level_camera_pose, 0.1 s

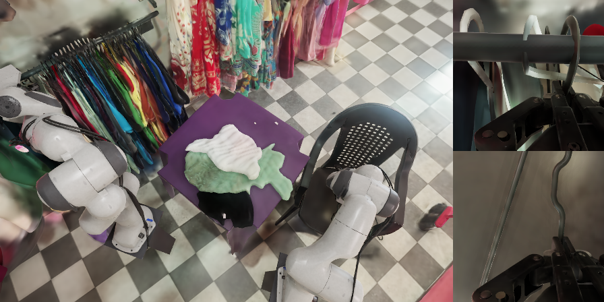R 680 1524 399, -2 100 -8, -83 3 55, 6. L -826 849 686, -47 59 66, 81 -2 59, 7. Camera 1292, 0 90 43, 100 0 0
R670881350498600492417503555006 L293712422453559566581498559007

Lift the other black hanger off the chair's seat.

R659855347498600492417503556000 L293713422452558566581499559000
